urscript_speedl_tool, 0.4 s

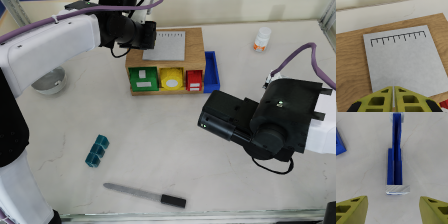R 190 451 265, 35 71 61, 87 -2 -49, 50. L -75 435 523, 28 72 64, 95 -12 -29, 0. Camera 619, -4 84 54, 100 5 0

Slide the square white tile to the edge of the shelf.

speedl(in_tool([0.000, 0.001, 0.000, 0.00, 0.00, 0.00]), a=5) # right
rq_move(116) # right
speedl(in_tool([0.000, 0.000, 0.000, 0.00, 0.00, 0.00]), a=5) # left
rq_move(255) # left
